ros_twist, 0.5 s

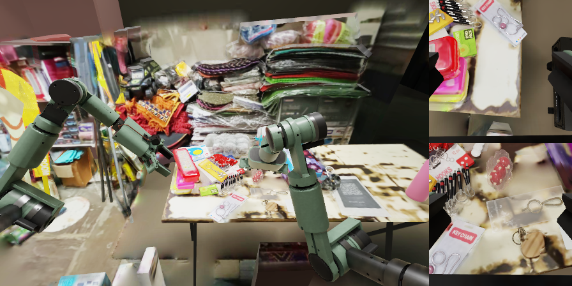R 665 -165 163, 63 -14 -76, -21 -98 0, 75. L 628 147 208, 6 -64 -77, -100 -8 0, 75. Base. Camera 99 -2 626, 85 1 -53, 1 -100 0

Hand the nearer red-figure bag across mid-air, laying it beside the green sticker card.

right_twist: {linear: {x: 0.017, y: 0.003, z: -0.027}, angular: {x: 0.00, y: 0.00, z: 0.01}}
right_gripper: {position: 0.075}
left_twist: {linear: {x: 0.000, y: 0.000, z: 0.000}, angular: {x: 0.00, y: 0.00, z: 0.00}}
left_gripper: {position: 0.075}
cmd_vel: {linear: {x: 0.002, y: 0.001}, angular: {z: 0.000}}
